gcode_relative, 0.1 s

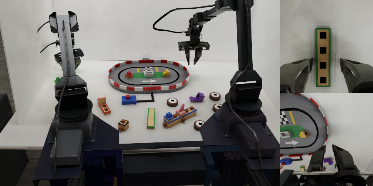R 459 -227 120, 5 -2 -100, -6 -100 1, 21. L 582 409 34, 21 13 -97, 50 -86 0, 53. Camera -723 124 713, 84 -6 -55, -7 -100 0

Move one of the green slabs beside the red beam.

T1 G91 G1 X0.0 Y0.0 Z0.0 A0.0 B0.0 C0.0 S22.2
T2 G91 G1 X-0.1 Y0.9 Z-1.3 A0.0 B0.0 C0.0 S53.5
